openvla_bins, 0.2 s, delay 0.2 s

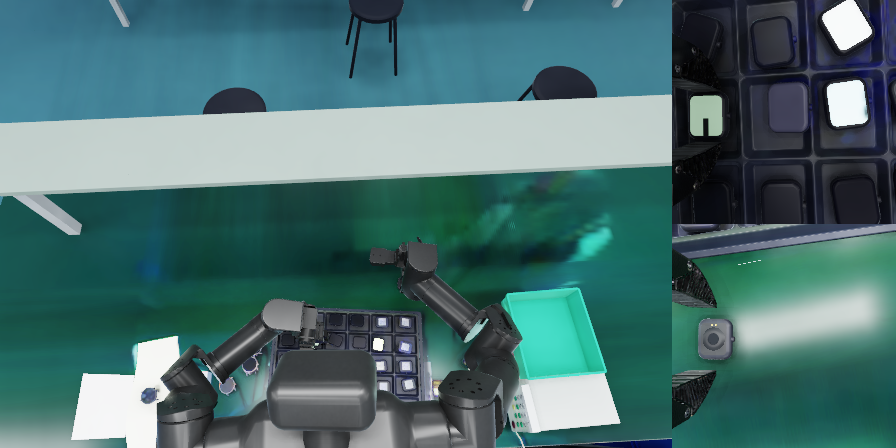R 226 186 1425, 0 42 91, 14 -90 42, 56. L -73 367 1366, 1 42 91, -100 -6 4, 45. Camera 1410, -1 -42 -91

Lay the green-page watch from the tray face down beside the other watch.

128 128 128 128 128 128 139 128 127 129 128 128 128 113
